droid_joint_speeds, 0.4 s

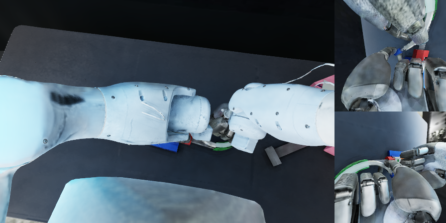R joints 122 -13 -72 93 10 4 -14, 382 -100 50, -50 53 -68, -47 49 73, 11, tips -49 -84 193, -46 -100 194, -27 -76 98, -7 -80 92, 11 -87 83. L joints 104 0 -40 78 68 -55 -23, 439 -74 51, 23 -65 -73, -31 66 -69, 12, tips -43 86 192, -44 107 194, -22 76 100, -3 78 94, 16 85 83. Camera 201 -15 773, 33 2 -94, 5 -100 0

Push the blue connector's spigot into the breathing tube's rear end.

[0.00, 0.00, 0.00, 0.00, 0.00, 0.00, 0.00, 1.00, 0.000, 0.000, 0.000, 0.000, 0.000, 0.000, 0.000, 0.000, 0.000, 0.000, 0.000, 0.000, 0.000, 0.000, 0.000, 0.07, 0.06, -0.10, 0.02, 0.18, 0.07, 0.08, 1.00, 0.000, 0.000, 0.000, 0.000, 0.000, 0.000, 0.000, 0.000, 0.000, 0.000, 0.000, 0.000, 0.000, 0.000, 0.000]
